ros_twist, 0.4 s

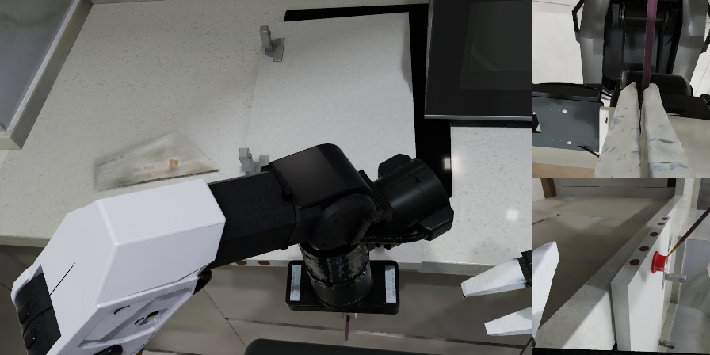R 233 -88 57, -20 92 -35, 9 37 93, 100. L 196 61 120, 2 -1 -100, 5 -100 1, 4. Camera -13 12 696, 54 24 -81, 14 -97 -19

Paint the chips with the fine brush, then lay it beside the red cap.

right_twist: {linear: {x: 0.000, y: 0.000, z: 0.000}, angular: {x: 0.00, y: 0.00, z: 0.00}}
right_gripper: {position: 0.101}
left_twist: {linear: {x: -0.039, y: -0.053, z: -0.072}, angular: {x: 0.01, y: -0.25, z: 0.00}}
left_gripper: {position: 0.000}
